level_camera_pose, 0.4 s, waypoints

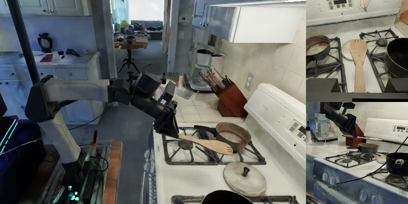R 85 399 482, 86 49 -17, -20 0 -98, 20. Camera 602, 1 49 87, 100 -1 0
R521600370586549483480500402020

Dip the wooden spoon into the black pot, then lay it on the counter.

R520607412592539496495500400000
